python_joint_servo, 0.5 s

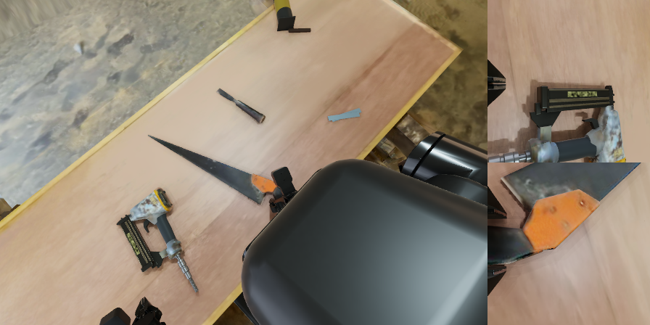R joints 24 -38 48 -122 -71 8 -74, 170 -144 16, 34 -12 -93, -34 -94 0, 49. L joints 69 46 25 -137 53 36 14, 232 355 115, 57 -8 -82, -16 -99 -1, 0. Camera 166 39 904, 20 -20 -96, -70 -71 0
right.servo_j([0.425, -0.667, 0.840, -2.133, -1.236, 0.145, -1.286])
right.gripper.move(0.049)
left.servo_j([1.201, 0.808, 0.444, -2.388, 0.932, 0.629, 0.240])
left.gripper.move(0.000)

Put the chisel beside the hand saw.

right.servo_j([0.454, -0.664, 0.814, -2.143, -1.239, 0.162, -1.276])
right.gripper.move(0.068)
